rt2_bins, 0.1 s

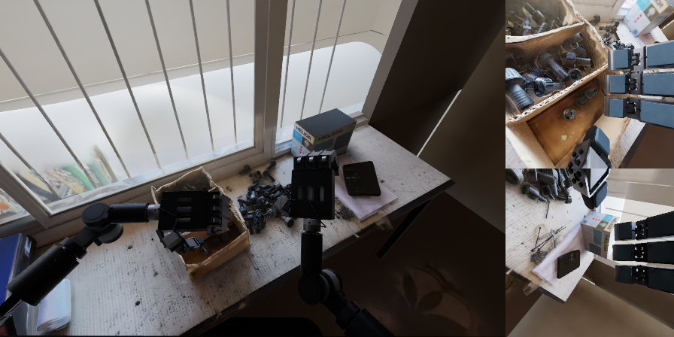R 530 -168 239, 54 -40 -74, -45 60 -66, 41, tips -113 -63 133, -108 -111 133, -83 -129 132, -61 -149 125. L 407 133 131, 23 1 -97, 64 -75 15, 24, tips -113 70 127, -95 96 127, -72 115 123, -50 133 113. Base. Camera 40 1 779, 71 0 -71, 0 -100 0

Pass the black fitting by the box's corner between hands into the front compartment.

0 128 128 128 128 128 128 166 128 128 128 128 128 128 128 128 128 128 128 128 128 128 133 128 129 128 184 128 127 129 124 133 130 124 133 131 124 134 132 128 128 128
